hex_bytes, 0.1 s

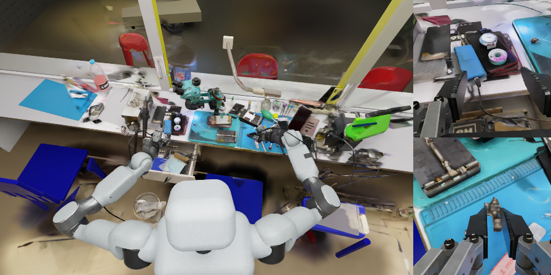R 246 1184 772, -58 65 50, 65 -1 76, 17. L -260 1104 729, 21 50 84, 97 -1 -24, 56. Camera 1215, -1 84 54, 100 2 0

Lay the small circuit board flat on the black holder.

8048017FC800800800FFF8008008008008008006E6
